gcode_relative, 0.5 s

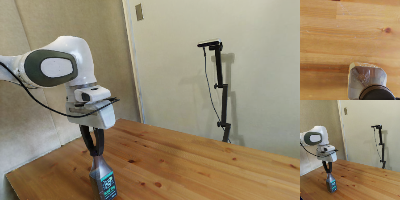R 428 -34 200, -3 -3 -100, 2 -100 3, 41. Camera 166 -479 472, 76 59 -27, 58 -81 -12

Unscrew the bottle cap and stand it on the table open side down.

G91 G1 X-0.3 Y0.2 Z-11.0 A0.1 B0.1 C-0.3 S34.4
